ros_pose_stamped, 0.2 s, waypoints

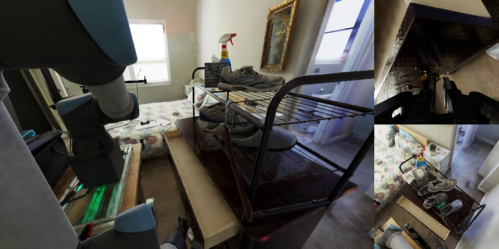R 318 -287 -104, 41 69 -60, -32 -51 -80, 10. Camera 283 -555 442, 21 88 -43, 97 -26 -5
pose: {position: {x: 0.3181, y: -0.2865, z: -0.1036}, orientation: {x: -0.861, y: 0.243, z: -0.117, w: 0.431}}
gripper: {position: 0.0097}

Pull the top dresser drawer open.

pose: {position: {x: 0.3009, y: -0.2893, z: -0.1011}, orientation: {x: -0.866, y: 0.254, z: -0.094, w: 0.421}}
